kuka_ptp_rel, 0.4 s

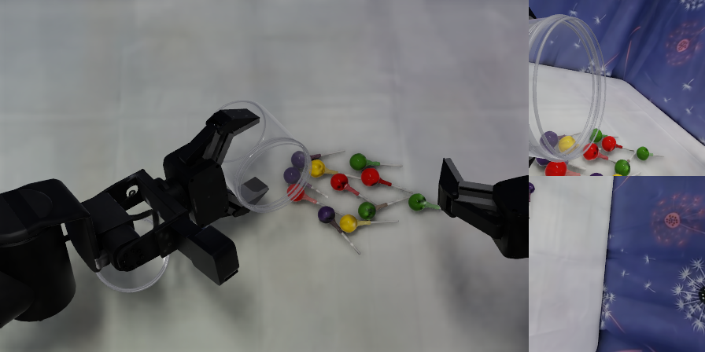R joints 23 -20 -14 -157 -47 73 -24, 360 -233 240, 81 9 -58, 13 -99 3, 107. L joints -31 43 -73 -91 -20 -9 6, 422 -3 102, 53 -81 -26, -54 -8 -84, 99. Camera 157 8 862, 29 -1 -96, -5 -100 0

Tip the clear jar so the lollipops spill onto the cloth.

R: PTP_REL {A1 0.10, A2 -1.75, A3 0.09, A4 0.86, A5 -1.46, A6 -0.58, A7 -0.73}
R: GRIP(103.1)
L: PTP_REL {A1 6.86, A2 -0.24, A3 2.19, A4 0.31, A5 8.39, A6 -2.97, A7 7.96}
L: GRIP(79.5)
